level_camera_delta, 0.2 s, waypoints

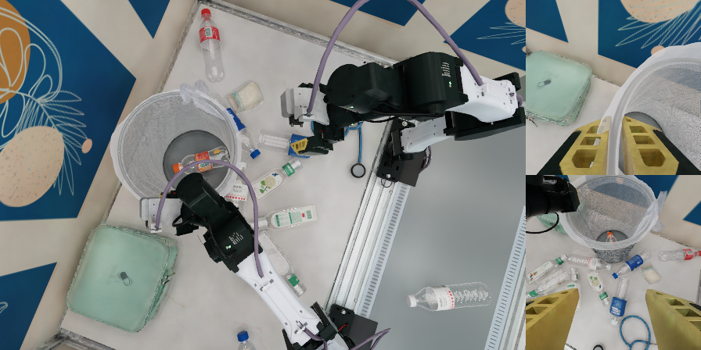R 63 597 166, -70 71 -4, -6 0 100, 73. L -225 710 12, -83 55 12, 3 -17 98, 12. Camera 985, 0 99 11, 100 0 0

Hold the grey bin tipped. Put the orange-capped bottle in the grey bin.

R495496496500499502501 L486498489499498498488
